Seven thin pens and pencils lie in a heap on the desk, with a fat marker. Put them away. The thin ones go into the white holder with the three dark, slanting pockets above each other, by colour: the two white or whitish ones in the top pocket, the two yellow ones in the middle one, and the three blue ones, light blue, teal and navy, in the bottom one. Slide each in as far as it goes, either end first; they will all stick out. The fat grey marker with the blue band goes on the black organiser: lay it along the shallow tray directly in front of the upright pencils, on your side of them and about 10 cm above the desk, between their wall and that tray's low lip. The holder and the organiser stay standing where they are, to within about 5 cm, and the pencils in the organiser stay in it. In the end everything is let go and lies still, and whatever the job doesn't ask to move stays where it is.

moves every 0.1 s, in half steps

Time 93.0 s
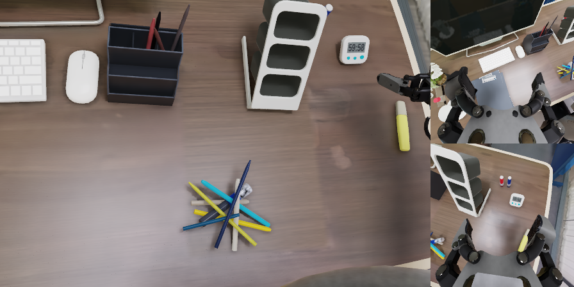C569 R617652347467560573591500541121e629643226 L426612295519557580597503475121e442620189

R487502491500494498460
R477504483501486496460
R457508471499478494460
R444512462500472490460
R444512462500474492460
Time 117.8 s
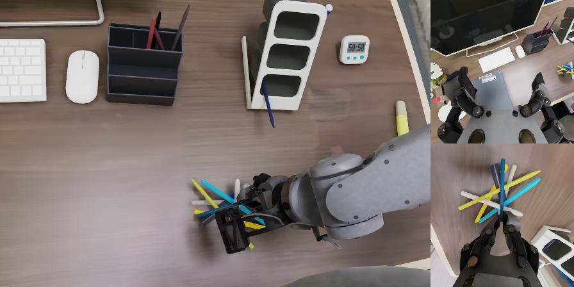C569 R553691285474596511462479590006e626575297 L426612295519557580597503475121e442620189

R500500502500500500495
R500490502
R500480502
R504462511
R508448522
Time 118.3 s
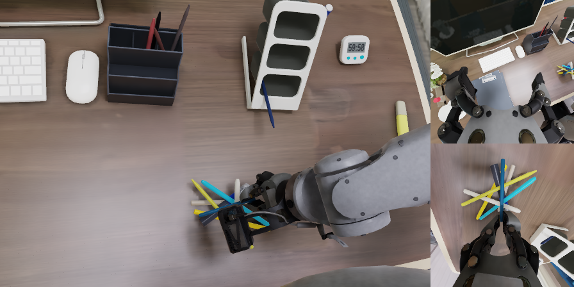C569 R553686286474596510461480590006e628572296 L426612295519557580597503475121e442620189

R511450529
R511460529
R507478518
R500490510e513502495
Re509508498
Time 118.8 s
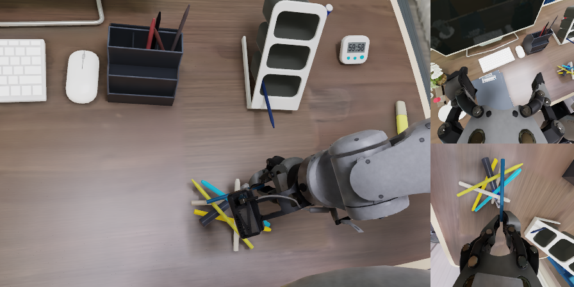C569 R555680290474596511462479590006e632567294 L426612295519557580597503475121e442620189

hold
hold
hold
R501496504498506502495
R505492507493512503495
R509484516487524505495
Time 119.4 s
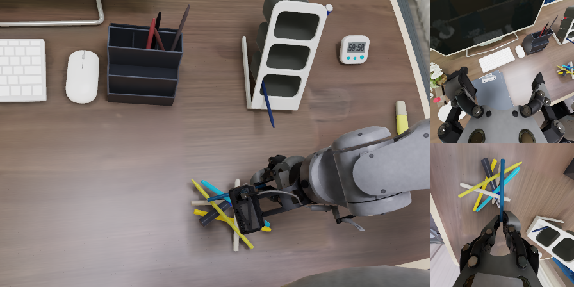C569 R556679290473596508468483593006e635567293 L426612295519557580597503475121e442620189

R511478527482532507495
R511476537482536509495
R512478539484536509495
R513480537482536507495
R513480535482536507495
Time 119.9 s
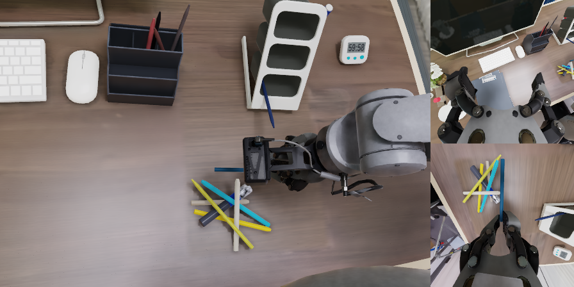C569 R559674297469595500499499600006e644568289 L426612295519557580597503475121e442620189

R511482535482536507495e537518479
R512484531482536507495e535520478
R511488525482536509495
R512490523482536509495
R511492525480536506495
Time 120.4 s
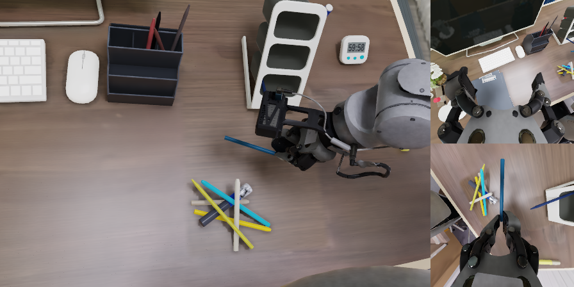C569 R561670304462592495529517594006e651571284 L426612295519557580597503475121e442620189

R510492522480536506495
R508492522482536507495
R508494520482534507495
R509494518480534508495
R511496518480536508495e520524482
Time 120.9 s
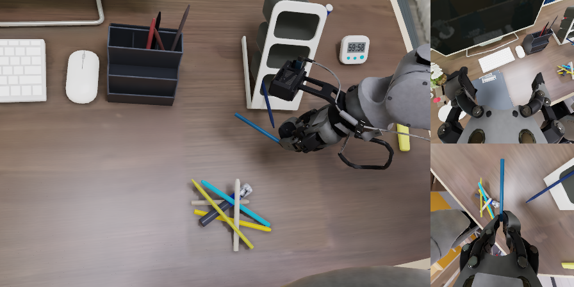C569 R562668308455589492552534579006e655573282 L426612295519557580597503475121e442620189

R511496518480536506495e520524482
R507496514480536506495
R507496514480536506495
R507498514480534506495
R507498516480534506495
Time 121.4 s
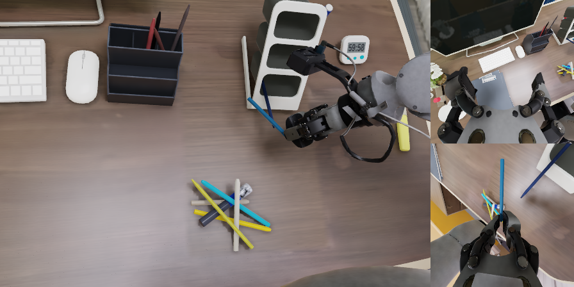C569 R564667312446584492572551548006e659578278 L426612295519557580597503475121e442620189

R507498516482536507495
R507498514482536507495
R508498512480534508495
R505498513480534508495
R507500514480536506495e514522480
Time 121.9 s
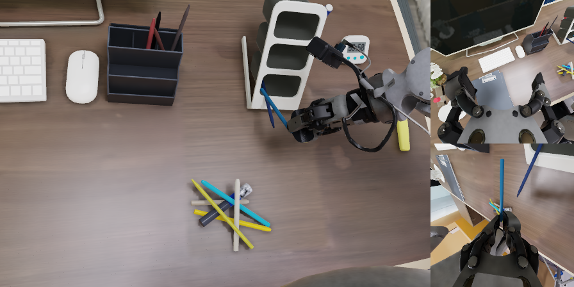C569 R566666316439579496578561514006e662580274 L426612295519557580597503475121e442620189

R506500511480536506495e514522480
R506500509480536506495
R506500509480534506495
R504500509480534508495
R504500509480534506495
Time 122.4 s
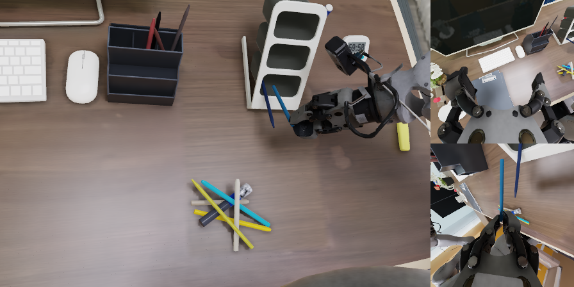C569 R567666318434575502573565481006e664584271 L426612295519557580597503475121e442620189

R506502509480534506495
R504504513482532507495
R505510513483528505495
R507524528489518504495
R508536540496508501495
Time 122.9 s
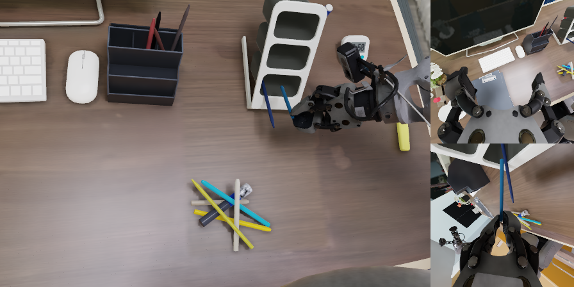C569 R569669324431572509562564454006e664586270 L426612295519557580597503475121e442620189

R503544547
R501544545e470532527
R500532529e481526514
R500526522
R500526522
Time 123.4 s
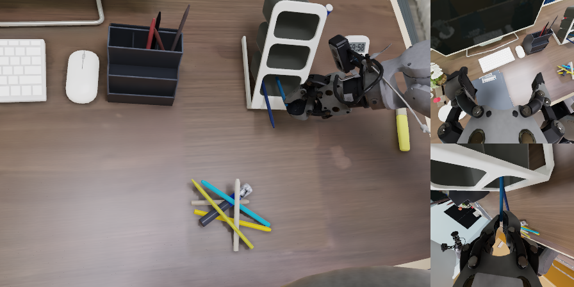C569 R569677333431572509561564453006e659591275 L426612295519557580597503475121e442620189

R501528525
R500524518
R500520512
R500518510
R500514508
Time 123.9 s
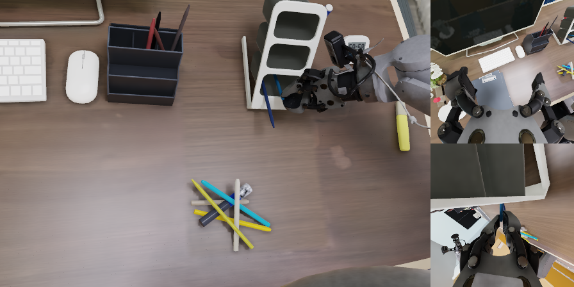C569 R570682338431572509561564453006e655594278 L426612295519557580597503475121e442620189

R501514506
R499514506
R499514506
R499510504
R500506500
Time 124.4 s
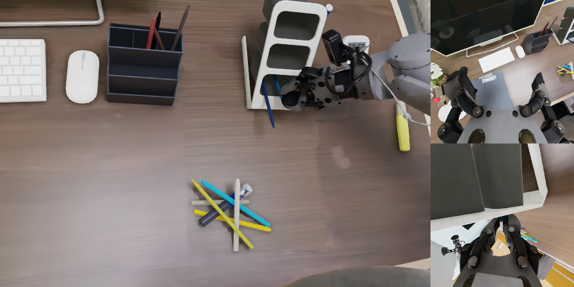C569 R570684340431572509561564453006e653595279 L426612295519557580597503475121e442620189

R500504498
R500504498
R498504498
hold
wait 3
R502500500500500500514
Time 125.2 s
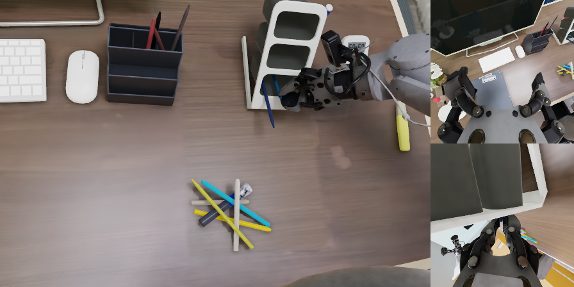C569 R570684339431572508561564453006e653595279 L426612295519557580597503475121e442620189

R502500500500500500514
R506494499500500500511
R511488498
R523470488504494499500
R531456480508488500500
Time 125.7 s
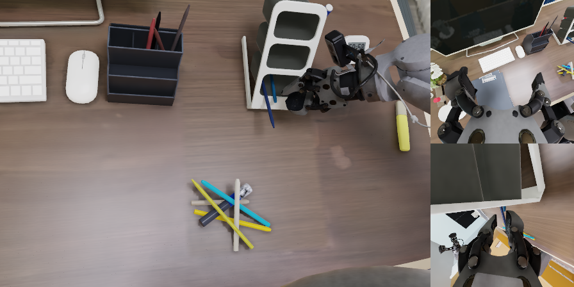C569 R571682338431572507563564455018e655593278 L426612295519557580597503475121e442620189

R520452461513480498506
R505458446517474497506
R495468456511480498500
R488478461513478498500
R477484452519470498500
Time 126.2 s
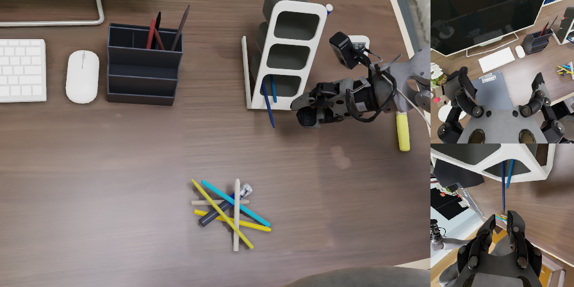C569 R571674326432574502572567480024e662588273 L426612295519557580597503475121e442620189

R470486447519466498500
R471490451519466498500
R473492460519464498500e498506500
R473494462519464498500e495508503
R470494465518466500500
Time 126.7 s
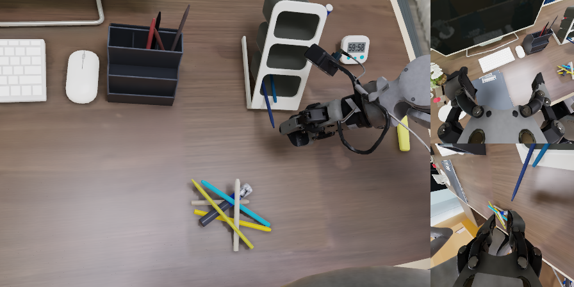C569 R565673315435576494575565515024e662588273 L426612295519557580597503475121e442620189

R472498466519466498500
R477500471519464498500
R479498473517464497500
R480498478519464498500
R480498478519464498500
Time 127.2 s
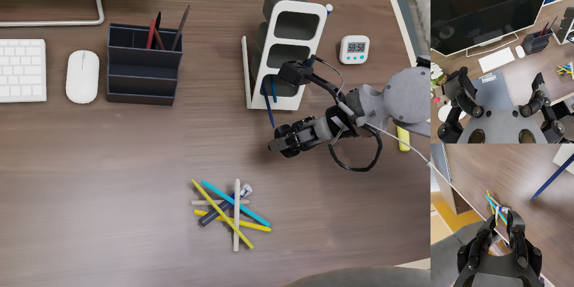C569 R559673308440579487566558549024e658587277 L426612295519557580597503475121e442620189

R482500478517464497500
R484500480517464497500
R483500482519464498500e485508511
R485500485519464498500e486508509
R483500484516466499500
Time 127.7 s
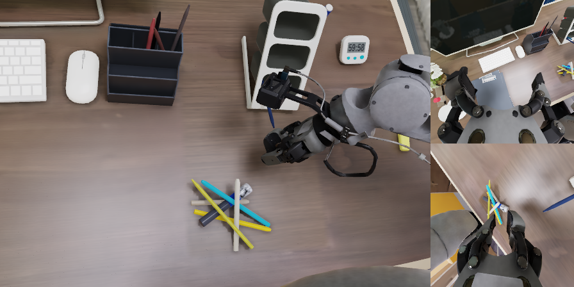C569 R556674303447583482549547574024e655587280 L426612295519557580597503475121e442620189

R485500485516464499500
R487500485517464497500
R488500487517464497500
R488500487517462497500
R490502490517464497500
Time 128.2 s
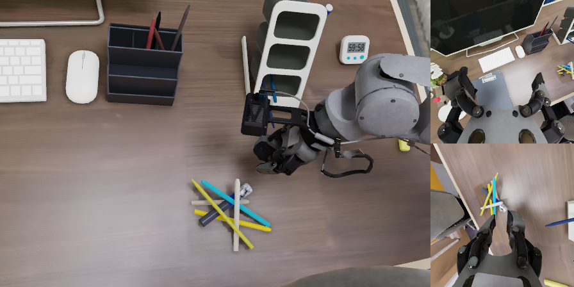C569 R553675299456587479519532593024e650587284 L426612295519557580597503475121e442620189

R490502490516464499500e484504511
R492502490516462499500e484506509
R490500490515464499500
R490500490515464497500
R489500492517462497500
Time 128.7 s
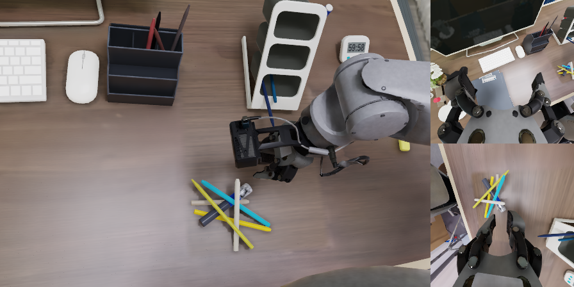C569 R552676296464591478490519598024e646587287 L426612295519557580597503475121e442620189

R491500492517462497500
R491500492515464497500
R491502492515464499500e482506509
R493502494515462499500e484508507
R493502493513464496500
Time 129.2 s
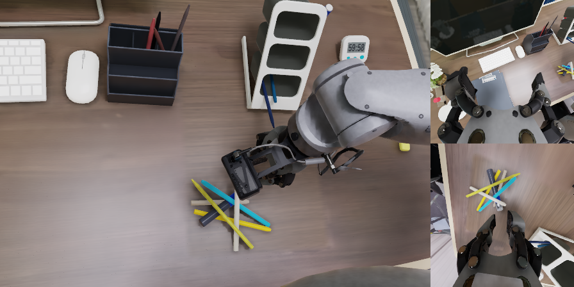C569 R551677294475595481455506589024e640587290 L426612295519557580597503475121e442620189

R491500492513464496500
R491500492513462498500
R493500494513462498500
R495502495513462496500
R495502495513462496500
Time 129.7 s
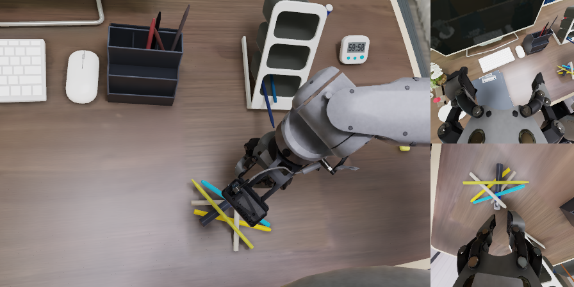C569 R551678292484598485427498569024e635586292 L426612295519557580597503475121e442620189

R495500495513462496500
R495500495513462496500
R493500494513462496500e469472514
R495502495511462496500e466466518
R498500500511462494500
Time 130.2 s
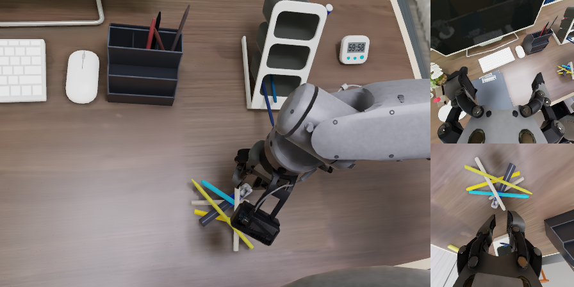C569 R550679291491599492408495539024e629582295 L426612295519557580597503475121e442620189

R498500500511462494500
R497502495511462494500
R495502495509462494500e458458514
R497500495509460494500e451446512
R498498502513460495500
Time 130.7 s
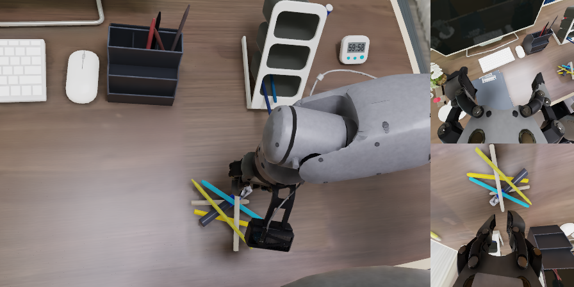C569 R550680290498600500400498505024e620576298 L426612295519557580597503475121e442620189

R500500500513462495500
R498500498507478495500e471472504
R500498500500494498500e481480502
R500498502
R499498504
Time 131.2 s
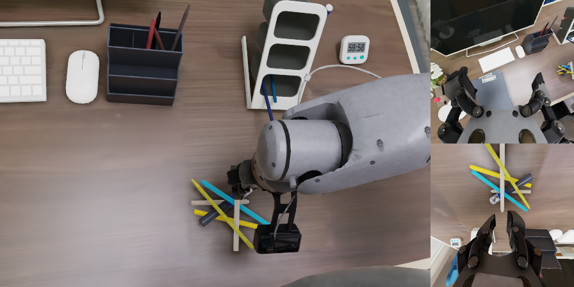C569 R550681289500600503400501491024e616572298 L426612295519557580597503475121e442620189

hold
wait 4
R500510502
R500522502
R502538500e469496502
R503548496e459496502
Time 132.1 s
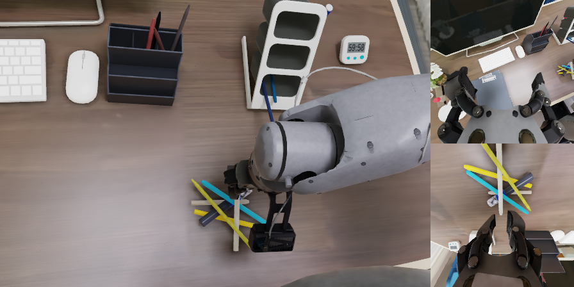C569 R550686290499600503400499492024e613572299 L426612295519557580597503475121e442620189

R506540501
R504534501
R501524494e467490500
R501514494e462476498
R504504501503498496476
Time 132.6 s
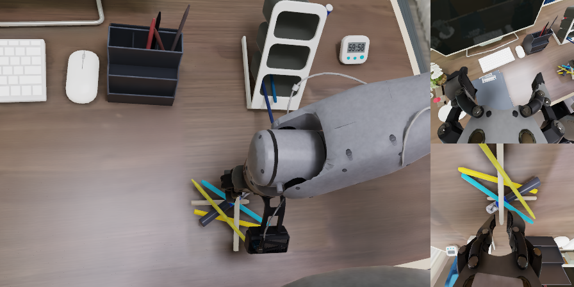C569 R550692290500600503400500492018e606571299 L426612295519557580597503475121e442620189

R504502503502498498476
R500500500500498500487
R500500500500500500492
R502500500500500500492
R500500498500500500492
R500496502504500499492
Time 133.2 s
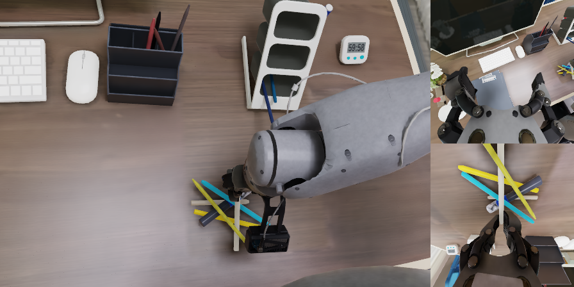C569 R550692290500600504400500492008e605570299 L426612295519557580597503475121e442620189

R499490504510500500492
R498478508518498502492e480468496
R498468508524498503492e475458495
R502464513531498500492
R500466508533498500492
